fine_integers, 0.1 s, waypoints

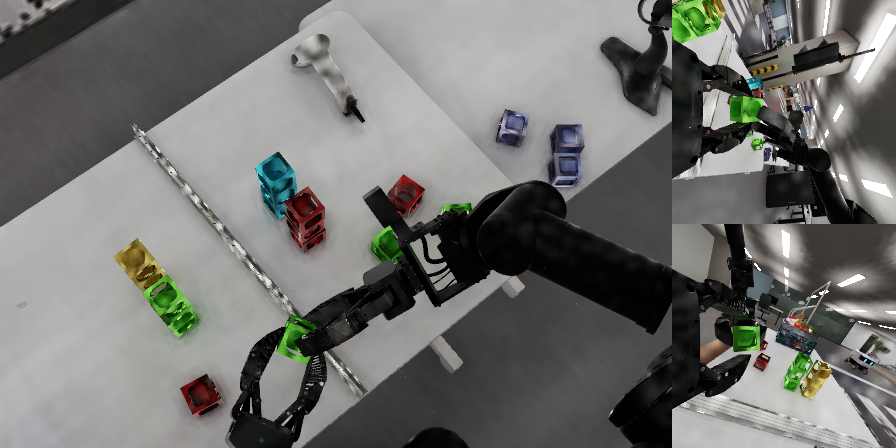R 352 -90 167, 20 95 -23, 41 -29 -86, 70. L 354 -82 162, 50 -86 -4, -84 -48 -24, 44. Camera 153 16 1167, 28 -23 -93, -64 -77 0
35234,-8993,16711,-18104,-2502,-4928,6997,35384,-8194,16232,15520,-11599,17197,4402

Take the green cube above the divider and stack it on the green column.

34722,-11169,16711,-18206,-2498,-4925,7384,35486,-7759,16432,15517,-11622,17238,0
